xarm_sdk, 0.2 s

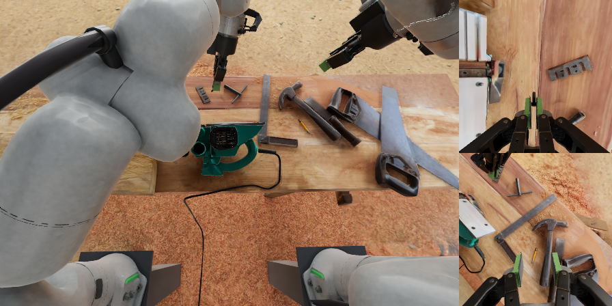R 512 -270 273, 30 33 -90, 73 -68 0, 45. L 586 27 88, -43 21 -88, 90 7 -42, 10. Camera 68 5 694, 40 -3 -91, -2 -100 2
right.set_servo_cartesian([512.0, -269.7, 273.1, -179.8, -26.2, 46.9])
right.set_gripper_position(440)
left.set_servo_cartesian([586.4, 26.9, 88.1, -154.2, -12.9, 88.3])
left.set_gripper_position(99)

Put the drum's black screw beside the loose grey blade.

right.set_servo_cartesian([511.9, -269.7, 273.3, -179.8, -26.2, 46.9])
right.set_gripper_position(434)
left.set_servo_cartesian([615.3, 41.5, 74.7, -167.3, -20.9, 88.7])
left.set_gripper_position(3)
